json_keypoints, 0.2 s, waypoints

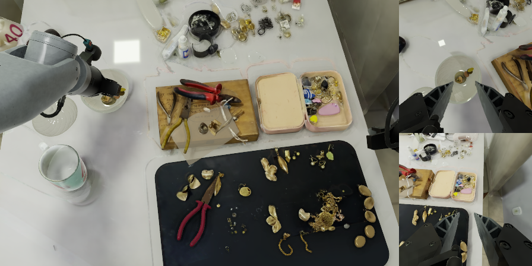R 406 -394 134, 56 7 -83, 12 -99 -1, 28. L 593 180 59, 38 -15 -91, -40 -92 -1, 43. Camera 99 -6 830, 43 -4 -90, -8 -100 0
{"right": {"points": [339.0, -402.8, 233.2, 403.0, -370.2, 134.2, 408.7, -417.8, 133.8]}, "left": {"points": [548.4, 198.3, 169.0, 580.9, 151.2, 58.9, 606.0, 209.1, 59.6]}}

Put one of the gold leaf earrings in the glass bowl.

{"right": {"points": [339.2, -402.8, 233.4, 403.2, -370.2, 134.3, 408.9, -417.6, 133.9]}, "left": {"points": [531.0, 178.3, 177.3, 554.8, 130.2, 65.2, 589.4, 184.6, 67.8]}}
